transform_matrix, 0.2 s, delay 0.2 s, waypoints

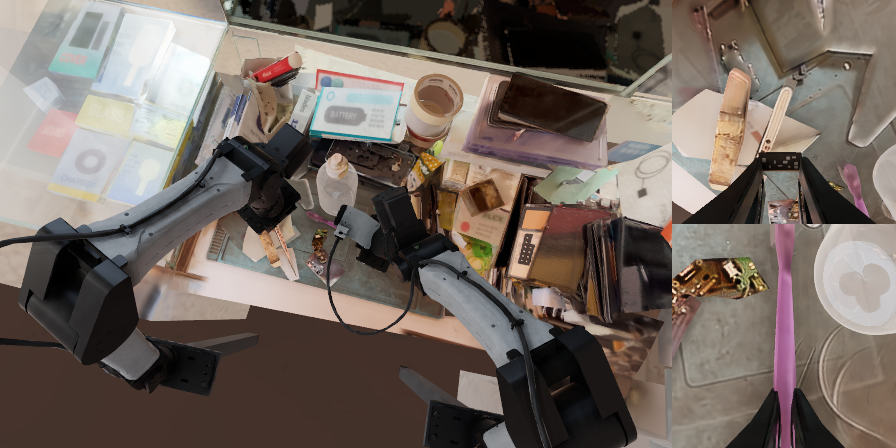R 320 -20 27, 20 45 -87, 97 -22 11, 10. L 317 157 68, -1 0 -100, 82 -57 -1, 24. Camera 151 0 776, 24 5 -97, 20 -98 0
right matrix: 0.144 0.968 0.204 0.320 0.866 -0.223 0.447 -0.020 0.478 0.112 -0.871 0.027; gripper: 0.010
left matrix: 0.566 0.824 -0.014 0.317 0.824 -0.566 0.005 0.157 -0.004 -0.014 -1.000 0.068; gripper: 0.024

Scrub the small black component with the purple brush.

right matrix: 0.152 0.966 0.207 0.319 0.866 -0.231 0.442 -0.020 0.476 0.112 -0.872 0.026; gripper: 0.023
left matrix: 0.562 0.827 -0.014 0.317 0.827 -0.562 0.004 0.158 -0.005 -0.014 -1.000 0.068; gripper: 0.018
